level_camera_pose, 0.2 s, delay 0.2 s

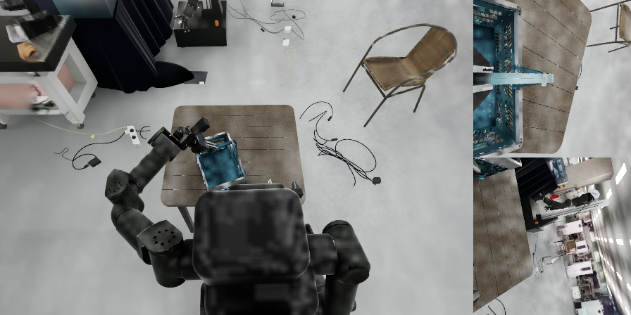R 179 1154 605, -7 9 99, 97 22 5, 107. L -129 1084 738, 66 71 23, 34 -1 -94, 12. Camera 1356, -2 85 53, 100 2 0
R545789401493509599597522505107 L468771435566571523534499406012

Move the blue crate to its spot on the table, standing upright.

L465774434566572523534499406000
